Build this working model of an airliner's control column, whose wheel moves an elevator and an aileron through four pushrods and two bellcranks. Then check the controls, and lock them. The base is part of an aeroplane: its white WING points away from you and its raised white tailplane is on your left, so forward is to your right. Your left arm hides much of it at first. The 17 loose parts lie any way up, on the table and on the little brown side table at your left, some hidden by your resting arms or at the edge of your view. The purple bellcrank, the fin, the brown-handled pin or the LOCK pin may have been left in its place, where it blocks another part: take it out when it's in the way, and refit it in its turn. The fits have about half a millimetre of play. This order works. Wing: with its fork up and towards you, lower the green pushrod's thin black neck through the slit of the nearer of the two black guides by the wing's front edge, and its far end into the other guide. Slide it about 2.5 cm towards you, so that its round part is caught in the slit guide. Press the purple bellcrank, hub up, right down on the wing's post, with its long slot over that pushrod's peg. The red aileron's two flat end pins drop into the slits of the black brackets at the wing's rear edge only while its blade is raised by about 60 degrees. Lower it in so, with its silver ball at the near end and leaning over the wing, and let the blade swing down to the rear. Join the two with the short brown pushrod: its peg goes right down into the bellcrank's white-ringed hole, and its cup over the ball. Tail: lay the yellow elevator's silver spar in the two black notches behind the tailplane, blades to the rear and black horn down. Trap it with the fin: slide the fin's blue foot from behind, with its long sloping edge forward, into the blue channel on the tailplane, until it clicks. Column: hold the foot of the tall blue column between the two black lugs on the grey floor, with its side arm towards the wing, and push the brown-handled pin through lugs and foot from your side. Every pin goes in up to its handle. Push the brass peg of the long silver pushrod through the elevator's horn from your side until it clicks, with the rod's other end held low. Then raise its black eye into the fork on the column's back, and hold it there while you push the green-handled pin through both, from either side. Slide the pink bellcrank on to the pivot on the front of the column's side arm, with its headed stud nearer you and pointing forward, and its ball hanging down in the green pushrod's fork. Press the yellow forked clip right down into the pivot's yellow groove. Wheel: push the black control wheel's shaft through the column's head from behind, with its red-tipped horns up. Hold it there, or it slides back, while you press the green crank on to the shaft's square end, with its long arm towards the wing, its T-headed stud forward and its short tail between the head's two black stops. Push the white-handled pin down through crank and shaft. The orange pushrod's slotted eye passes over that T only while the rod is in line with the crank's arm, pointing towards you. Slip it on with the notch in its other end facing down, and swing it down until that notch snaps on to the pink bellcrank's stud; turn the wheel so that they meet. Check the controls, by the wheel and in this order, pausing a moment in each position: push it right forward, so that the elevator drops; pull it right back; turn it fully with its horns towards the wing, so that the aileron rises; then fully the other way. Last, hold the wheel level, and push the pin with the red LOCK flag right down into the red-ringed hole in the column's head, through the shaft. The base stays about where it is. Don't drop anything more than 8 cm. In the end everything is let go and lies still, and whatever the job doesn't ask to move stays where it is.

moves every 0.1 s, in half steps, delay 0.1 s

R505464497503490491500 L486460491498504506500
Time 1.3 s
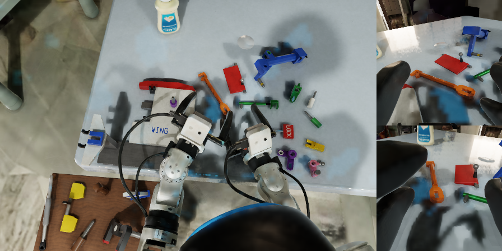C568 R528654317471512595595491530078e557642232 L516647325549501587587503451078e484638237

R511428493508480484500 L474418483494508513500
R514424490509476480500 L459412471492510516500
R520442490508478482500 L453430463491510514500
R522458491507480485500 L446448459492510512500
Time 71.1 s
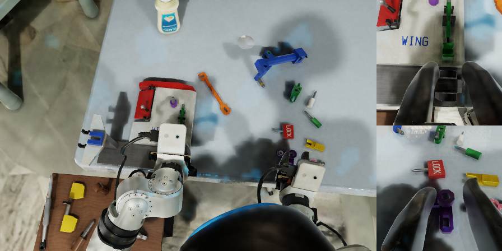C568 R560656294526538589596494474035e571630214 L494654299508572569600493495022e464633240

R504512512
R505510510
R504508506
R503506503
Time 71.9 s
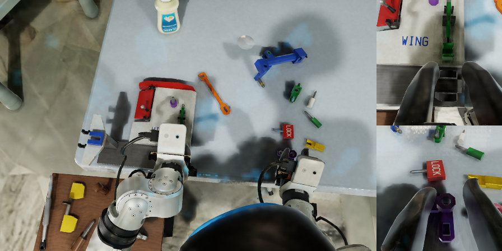C568 R560657296526539588596494474035e571631215 L494654299508572569600493495022e464633240

hold
R502502501500500500464
R500500500500500500464
R500500500500500500479
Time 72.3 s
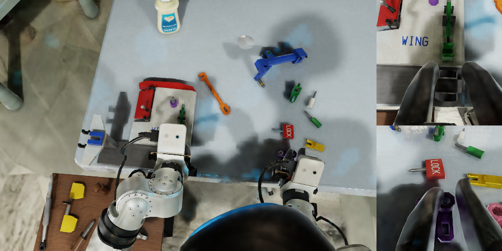C568 R560657296526539588596494474020e571631216 L494654299508572569600493495022e464633240

R500500500500500500483
R500498500500500500483
R500498500500500500483
R500486500
R498474499
R500464500
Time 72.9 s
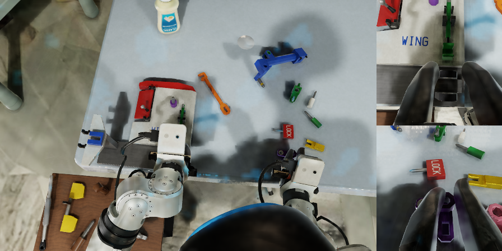C568 R560656296526540588597494475018e571631216 L494654299508572569600493495022e464633240

R500464500
R500476500
R500488500
R501496498
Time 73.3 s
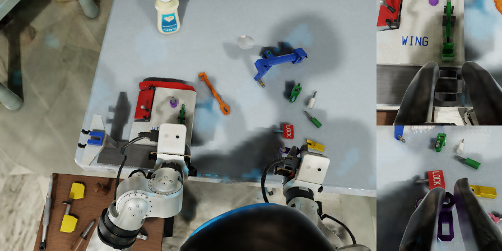C568 R560652296525540588597494475018e572630216 L494654299508572569600493495022e464633240

hold
hold
R494494500500492500490
R485492501500484500490
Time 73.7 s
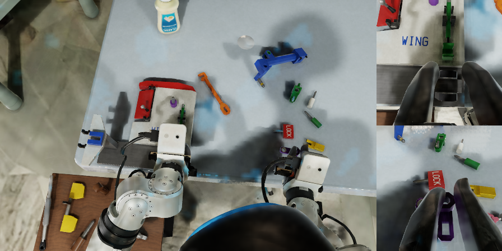C568 R560651296525540588597494475018e573630216 L494654299508572569600493495022e464633240

R456484512500466500490
R431478523502454501490
R402474539500442500490
R385474546500438500490
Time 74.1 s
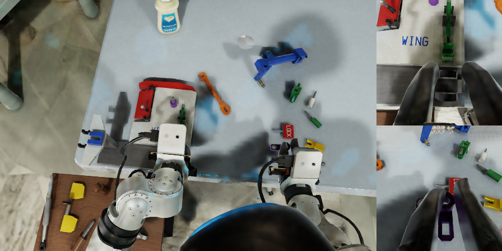C568 R552648299506539592600493496018e577630221 L494654299508572569600493495022e464633240

R378478550498438499490
R380486548496440499490e498512620
R383496547494442498490e489504621
R387500548492444497490
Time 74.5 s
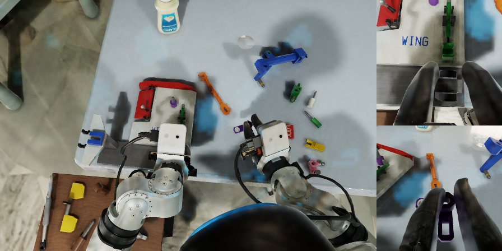C568 R529642309470536589594493534018e577633240 L494654299508572569600493495022e464633240

R389500549492444497490
R390500551495444496490
R401504549495448496490
R410504548497452497490
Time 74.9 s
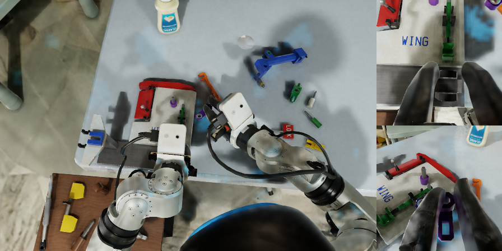C568 R508640318441538571575494566018e571631261 L494654299508572569600493495022e464633240

R430504546499460497490
R440502541501464498490
R456502531500472500490
R466498526502476501490
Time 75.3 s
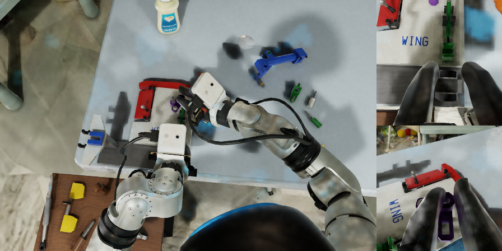C568 R494642324425540552555494584018e564626272 L494654299508572569600493495022e464633240

R481496519503484503490
R488490517505490504490
R492486512505496504490
R494482513
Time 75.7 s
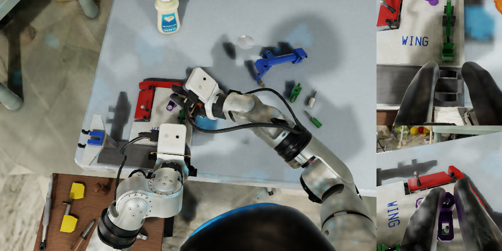C568 R491644325420541544546495589018e560625275 L494654299508572569600493495022e464633240

R494482511
R496482511
R496482511
R497484509
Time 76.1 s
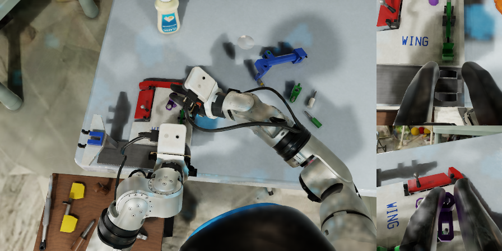C568 R491643326420540544546494589018e560624275 L494654299508572569600493495022e464633240

R497488508
R499492504
R499494502
R499496502
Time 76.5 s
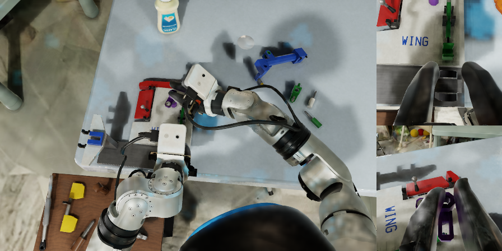C568 R491642327419539545546494589018e559624276 L494654299508572569600493495022e464633240

hold
hold
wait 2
R501506498499504497490
R503512497499510497490
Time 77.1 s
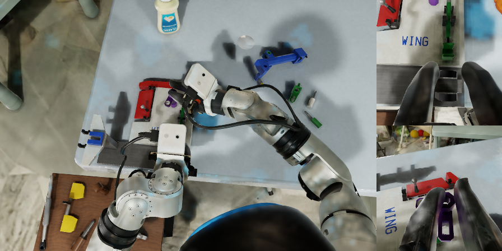C568 R490642327419539545546494588018e559624276 L494654299508572569600493495022e464633240

R502512494499508497490
R500508494
hold
R501506498
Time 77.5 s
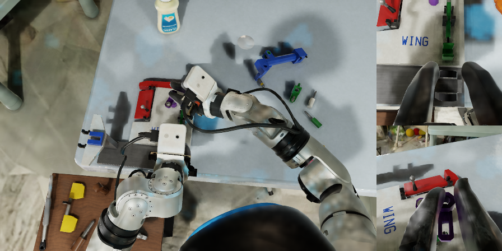C568 R491643327421540548549493587018e559625275 L494654299508572569600493495022e464633240

R501510496
R501512498
R500512500
R500514500
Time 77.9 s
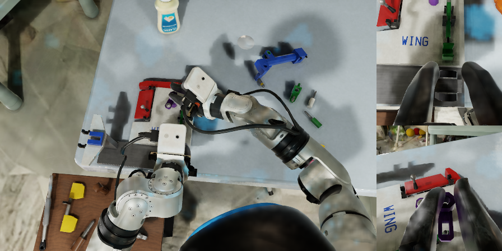C568 R491643326422540548549494587018e559625275 L494654299508572569600493495022e464633240

R500516500
R501518498
R501518498
R503520499
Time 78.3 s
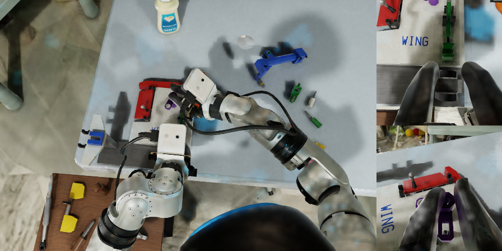C568 R490645327421539548550494587018e559626274 L494654299508572569600493495022e464633240

R503520499
R503522497
R503522497
R503522497
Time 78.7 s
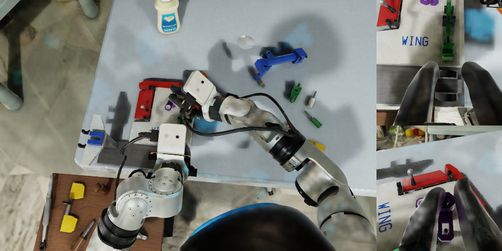C568 R490647327421539548550493587018e558626274 L494654299508572569600494495022e464633240

R503524497
R503518497
R503514497
R503512497
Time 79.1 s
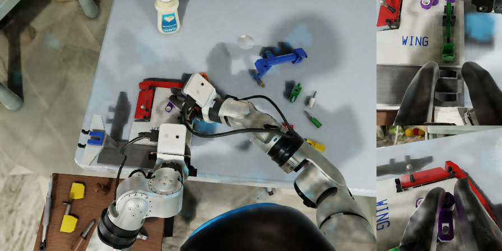C568 R490649327421539548550493586018e558627273 L494654299508572569600493495022e464633240

R503510497
R503510497
R503510497
R503508499
R503508499
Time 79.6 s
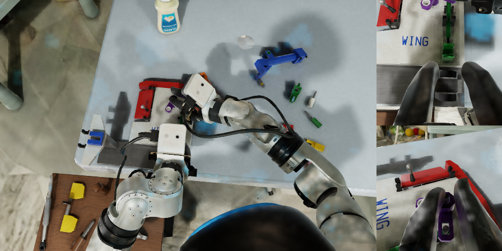C568 R490649326421539548550493587018e558627273 L494654299508572569600494495022e464633240

R503508499
R503506499
R500500500500500500490
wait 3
R500502500
R499502502499498502490
R500504500
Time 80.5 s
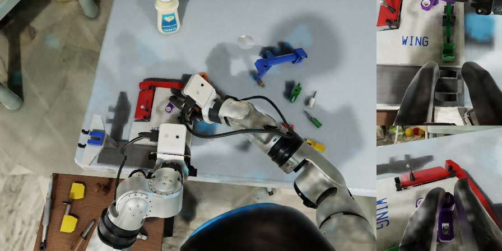C568 R490649326421539548549493587018e558627273 L494654299508572569600494495022e464633240

R500504500
hold
hold
hold
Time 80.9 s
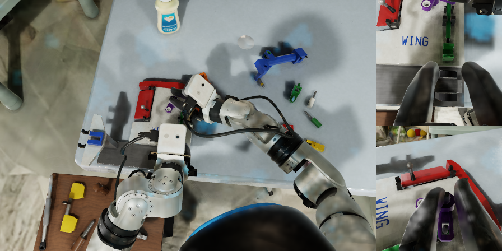C568 R491649326420538547548494587018e558627273 L494654299508572569600494495022e464633240

hold
R500500500500512500490
R502498501500522500490
R502498501498518499490
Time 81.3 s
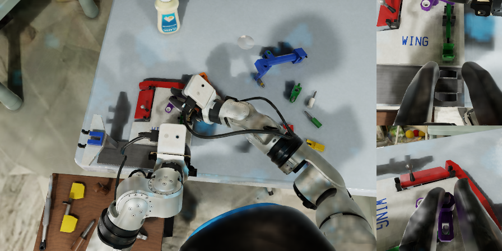C568 R490649326422537550552493585018e558628273 L494654299508572569600494495021e464633240

R502498501498510499490
hold
hold
R502498501499502502514
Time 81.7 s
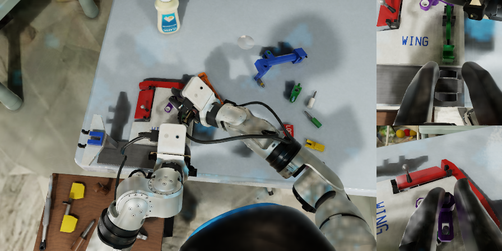C568 R491649327425538554556492582018e558629272 L494654299508572569600494495021e464633240

R502500501499502502508
R500498500499500502505
R495486503
R495488503
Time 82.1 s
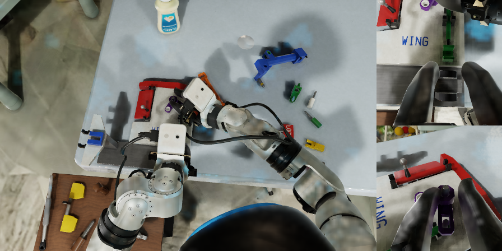C568 R491651326426540555557493582026e558629271 L494654299508572569600494495021e464633240

R497488503
R497490503
R504490499
R513488494
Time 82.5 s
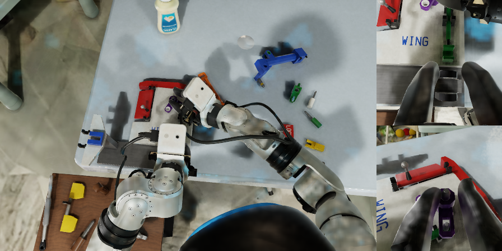C568 R491650326426539555557493582026e558629271 L494654299508572569600494495021e464633240

R520486486
R522488480
R521488482
R510492489
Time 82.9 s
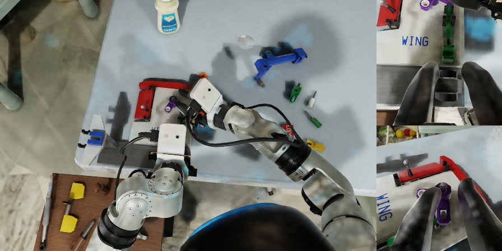C568 R495648324425538555557493582026e562629270 L494654299508572569600494495021e464633240

R510494491
R511496491
R514494490
R514494490
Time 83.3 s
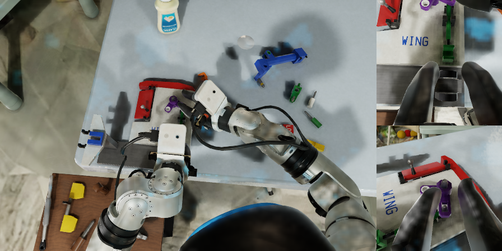C568 R496647323425538554556493582026e565629269 L494654299508572569600494495021e464633240

R516496491
R513496492
R508498494
R503500497
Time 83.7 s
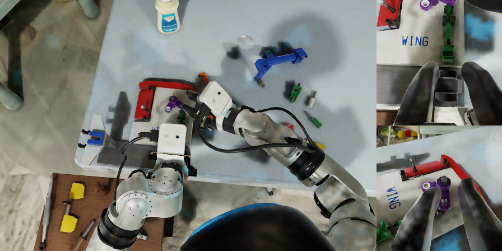C568 R498645321425538554556494582026e567628268 L494654299508572569600494495021e464633240

R503504499
R504504499
R504504499
R504504499
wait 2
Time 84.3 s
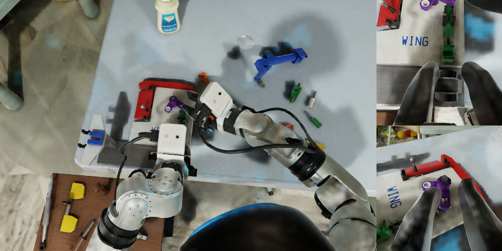C568 R499645321425538554557494582026e567628268 L494654299508572569600494495021e463632239

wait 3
L489486494503508499500
L480470489505514497500
L465466478508522494500
L459470471511526493500
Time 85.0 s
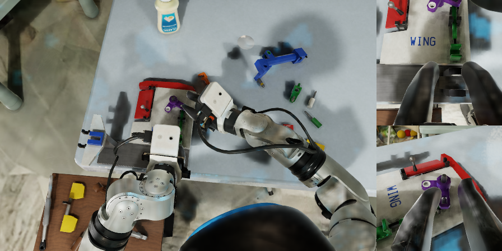C568 R499646321425538555557494582026e567628268 L491651298511571570599494490021e460631238

L451480469512526496500
L452482473512522496500
L451486477511518498500e452470437
L451488481511516498500e455464434
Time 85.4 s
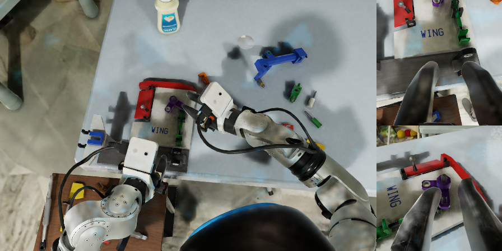C568 R499646321425538555557494582026e567628268 L483649292525567570596491475021e451628228

L453490484511516498500
L455490485512516496500
L443492481513516498500
L436494476516520497500
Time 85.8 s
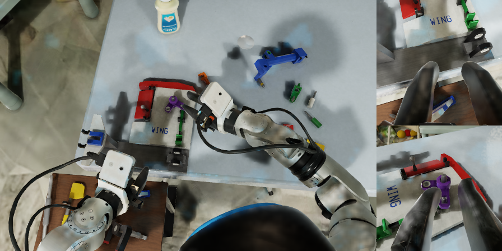C568 R499646321425538555557494582026e567628268 L476649287534564569593489464021e444621215

L422496474520522498500
L417498472522526499500
L411504470521528501500
L408510467521528501500
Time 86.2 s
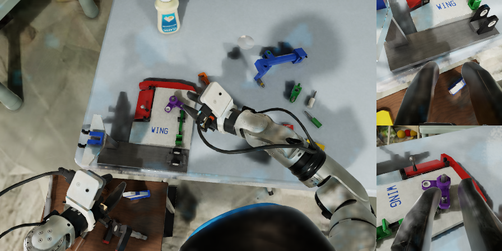C568 R499646321425538555557494582026e567628268 L465651280547557568586488451021e443615203

L414520467518526502500
L425530466515524501500
L446534473510520501500
L462534476506516500500
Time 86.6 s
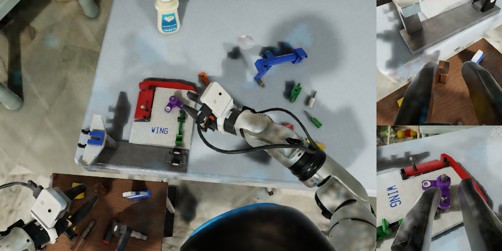C568 R499646321425538555557494582026e567628268 L452654275558549565577493437021e444617203

L477528482504510501500
L485520489501506503500
L490510492
L492504497
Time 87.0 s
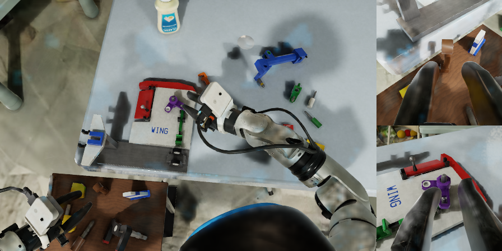C568 R499646321425538555557494582026e567628268 L449659273562547562572495431021e445620207

L494500498
L494498500
L494498500
L494498498
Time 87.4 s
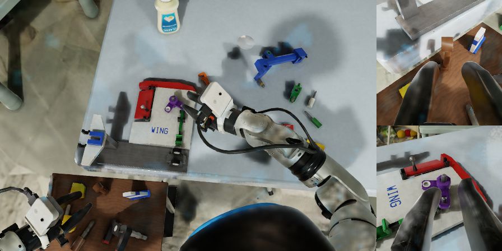C568 R499646321425538555557494582026e567628268 L449659273563548562572495431021e445621207

L496498499
L496498501
L496498499
hold
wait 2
